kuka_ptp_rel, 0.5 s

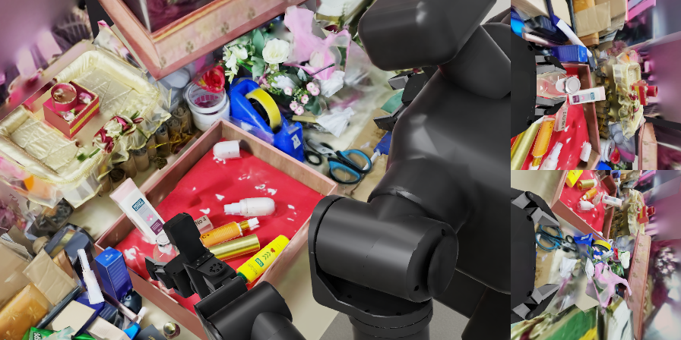R joints 53 -10 -25 -134 -9 24 28, 267 -345 157, 80 18 -57, 25 -97 4, 107. L joints 20 17 -14 -112 14 26 8, 422 168 95, 85 -18 -50, -20 -98 0, 51. Camera -119 631 1202, 37 -51 -78, -81 -58 0

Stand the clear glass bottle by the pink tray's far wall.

L: PTP_REL {A1 0.53, A2 0.50, A3 1.30, A4 -10.05, A5 1.61, A6 9.30, A7 1.73}
L: GRIP(10.6)
